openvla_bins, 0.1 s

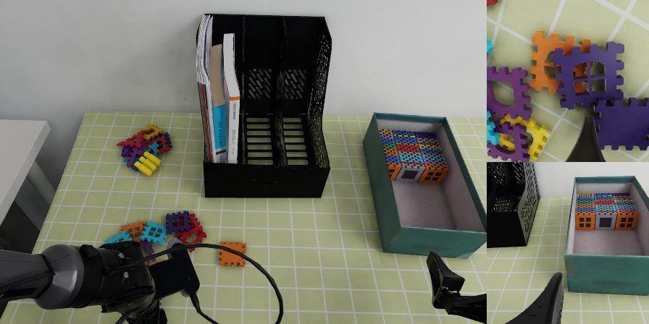R 322 143 511, -2 -48 88, 100 4 5, 100. L -162 238 596, -12 50 86, 42 81 -42, 47. Camera 629, 1 -65 -76

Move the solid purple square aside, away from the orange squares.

128 128 128 128 128 128 255 128 124 123 128 128 128 88
